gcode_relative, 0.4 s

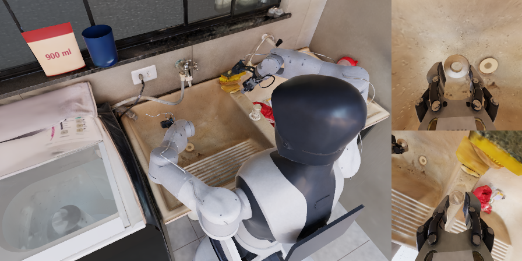R 551 -228 351, 38 23 -90, 50 -87 -1, 32. L 586 175 77, 41 10 -91, 0 -99 -11, 57. Camera -223 436 1261, 56 -28 -78, -44 -90 0

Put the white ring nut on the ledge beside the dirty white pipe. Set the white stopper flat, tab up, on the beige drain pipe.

T1 G91 G1 X1.0 Y-0.7 Z1.3 A0.0 B-0.1 C0.0 S25.4
T2 G91 G1 X-1.0 Y-3.1 Z2.2 A0.0 B-0.1 C-0.4 S50.2
